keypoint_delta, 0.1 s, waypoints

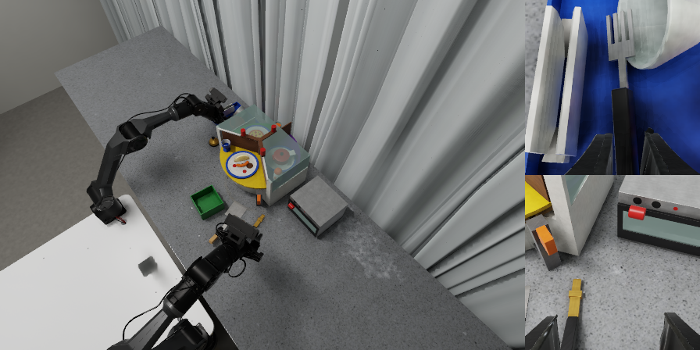R -33 858 347, 43 59 68, 84 1 -55, 49. L -176 1024 953, 44 80 41, 68 0 -73, 18. Camera 1065, 0 84 54, 100 0 0

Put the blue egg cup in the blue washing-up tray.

R501500499494500503502500500 L499485500504500497498500503
